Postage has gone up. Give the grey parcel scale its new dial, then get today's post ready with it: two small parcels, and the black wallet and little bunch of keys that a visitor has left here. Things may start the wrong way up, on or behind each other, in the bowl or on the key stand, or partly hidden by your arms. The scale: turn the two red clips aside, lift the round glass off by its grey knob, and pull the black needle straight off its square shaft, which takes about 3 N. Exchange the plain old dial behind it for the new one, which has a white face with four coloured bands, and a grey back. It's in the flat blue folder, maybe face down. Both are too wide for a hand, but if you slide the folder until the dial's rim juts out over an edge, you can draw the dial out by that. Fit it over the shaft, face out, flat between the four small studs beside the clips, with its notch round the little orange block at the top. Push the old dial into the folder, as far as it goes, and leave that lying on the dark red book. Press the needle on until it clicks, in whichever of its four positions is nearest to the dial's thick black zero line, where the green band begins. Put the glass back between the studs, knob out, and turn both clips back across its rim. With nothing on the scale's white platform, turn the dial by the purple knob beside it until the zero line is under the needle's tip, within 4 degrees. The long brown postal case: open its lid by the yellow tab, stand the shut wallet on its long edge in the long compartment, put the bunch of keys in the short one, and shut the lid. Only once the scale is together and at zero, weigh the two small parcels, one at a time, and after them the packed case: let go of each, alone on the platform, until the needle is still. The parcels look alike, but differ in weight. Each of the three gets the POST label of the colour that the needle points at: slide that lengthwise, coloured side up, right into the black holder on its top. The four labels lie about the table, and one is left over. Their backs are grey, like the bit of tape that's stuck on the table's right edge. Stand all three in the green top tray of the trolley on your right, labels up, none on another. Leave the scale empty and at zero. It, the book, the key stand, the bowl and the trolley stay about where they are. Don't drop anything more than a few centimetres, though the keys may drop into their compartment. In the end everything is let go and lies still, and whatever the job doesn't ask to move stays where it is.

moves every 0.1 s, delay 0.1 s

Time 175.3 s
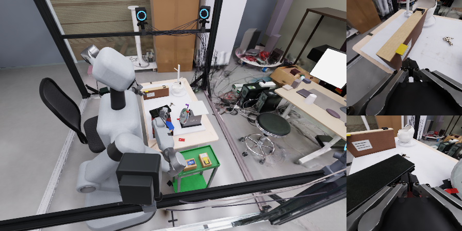C545 R487753513523548585597500474005e499716361 L430748573551566555573500432000e358617510

R501487474503506509500 L493483519
R501481472505510514500 L498469510
R501478471507512516506 L498463512
R500479470507512516506 L498465516
R501479470506512516507 L495473526e503487492
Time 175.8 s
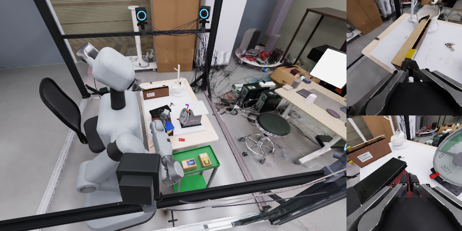C545 R488747502526548584591518462007e495720350 L427739579550566556574501433000e356612504

R500477472507512517500 L492480534e506493500
R500480478506510514500e478512479 L490493537
R500485482504507511500 L490502536
R500491490502504506500 L493508528
R502497496 L494509521
